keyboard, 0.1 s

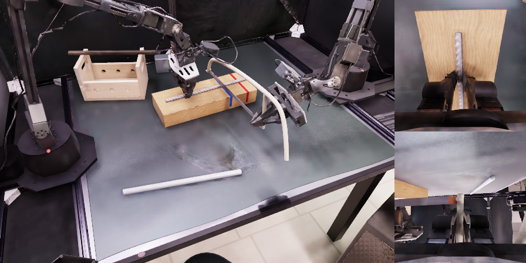R 147 510 583, -89 38 -27, 27 -4 -96, 1. L -38 534 749, 13 99 5, -38 0 92, 9. Camera 596, -1 68 73, 100 1 0

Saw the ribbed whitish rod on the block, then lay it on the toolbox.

R> a12 r2 w24 x1 L> x9
